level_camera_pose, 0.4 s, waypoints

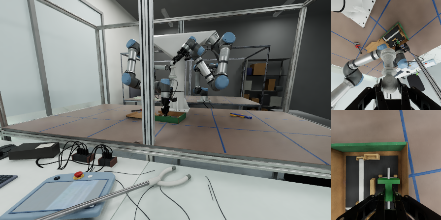R 3 302 1217, 1 100 -1, -42 0 -91, 20. L 70 -167 1379, -61 74 -28, 42 0 -91, 49. Camera 341, 0 20 98, 100 0 0
R501575554501600499458500409020 L517458595439574472542500409049

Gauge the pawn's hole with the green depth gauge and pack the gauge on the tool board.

R501576554500600499458500409000 L517458595439574471543500410009
